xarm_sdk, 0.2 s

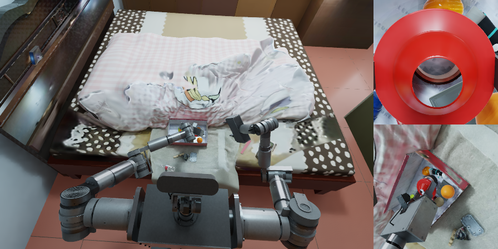R 542 -226 272, 51 26 -82, -66 -49 -57, 80. L 638 -32 59, 43 -21 -88, -35 -94 6, 65. Camera -112 5 1263, 56 2 -83, 6 -100 2
right.set_servo_cartesian([541.5, -225.9, 272.1, -145.0, -4.6, -56.3])
right.set_gripper_position(848)
left.set_servo_cartesian([638.3, -31.9, 58.5, 176.2, -28.4, -18.6])
left.set_gripper_position(695)

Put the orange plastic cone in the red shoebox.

right.set_servo_cartesian([540.9, -224.8, 269.7, -145.0, -4.9, -56.1])
left.set_servo_cartesian([636.1, -31.6, 48.6, 176.1, -28.3, -18.4])
left.set_gripper_position(836)
